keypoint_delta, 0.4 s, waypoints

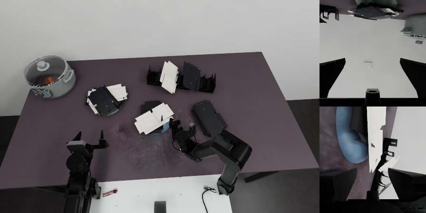R 63 918 435, -32 35 88, -22 -93 30, 59. L -334 803 329, -3 14 99, -100 9 -4, 106. Camera 986, 0 86 51, 100 1 0

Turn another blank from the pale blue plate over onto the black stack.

R483499532502504500500496502 L500500500
